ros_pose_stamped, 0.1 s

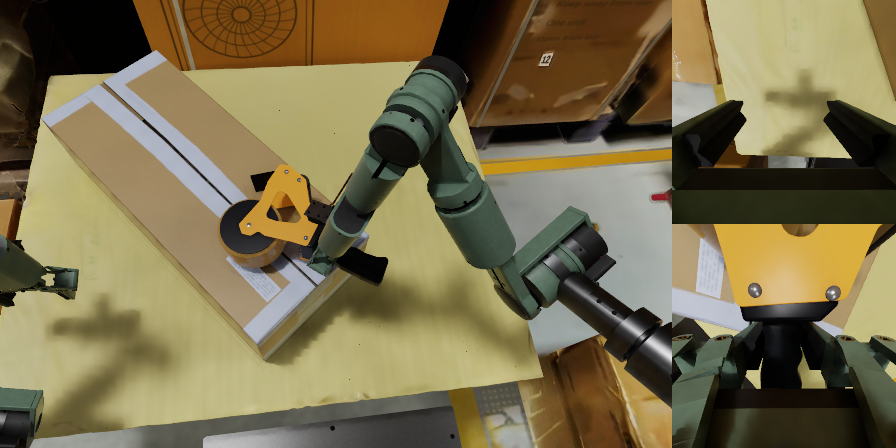R 428 2 191, 10 14 -99, 82 -57 0, 35. L 415 459 125, 3 1 -100, 3 -100 -1, 75. Camera 148 67 860, 43 -11 -89, -12 -99 7
right_pose: {position: {x: 0.4285, y: 0.0015, z: 0.1912}, orientation: {x: -0.882, y: -0.463, z: -0.077, w: 0.039}}
right_gripper: {position: 0.0348}
left_pose: {position: {x: 0.4152, y: 0.4587, z: 0.1251}, orientation: {x: -1.000, y: -0.017, z: -0.013, w: 0.003}}
left_gripper: {position: 0.0754}

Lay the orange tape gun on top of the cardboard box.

right_pose: {position: {x: 0.4279, y: 0.0011, z: 0.1798}, orientation: {x: -0.884, y: -0.460, z: -0.075, w: 0.041}}
right_gripper: {position: 0.0000}
left_pose: {position: {x: 0.4151, y: 0.4587, z: 0.1253}, orientation: {x: -1.000, y: -0.017, z: -0.014, w: 0.003}}
